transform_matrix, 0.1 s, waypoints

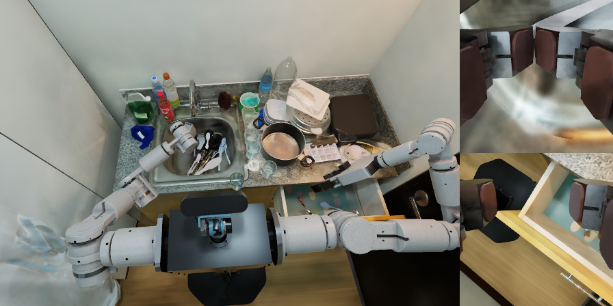R 233 -449 555, 10 38 -92, 50 -82 -28, 81. L 658 162 206, 31 -4 -95, -85 44 -29, 16. Camera -114 -25 1571, 46 -3 -89, -7 -100 0
right matrix: 0.858 0.503 0.102 0.233 0.434 -0.817 0.379 -0.449 0.274 -0.281 -0.920 0.555; gripper: 0.081
left matrix: -0.428 -0.850 0.307 0.658 -0.898 0.438 -0.039 0.162 -0.101 -0.292 -0.951 0.206; gripper: 0.016

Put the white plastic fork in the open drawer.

right matrix: 0.857 0.504 0.109 0.233 0.435 -0.820 0.372 -0.449 0.277 -0.271 -0.922 0.555; gripper: 0.080
left matrix: -0.445 -0.842 0.304 0.656 -0.891 0.451 -0.053 0.175 -0.093 -0.295 -0.951 0.205
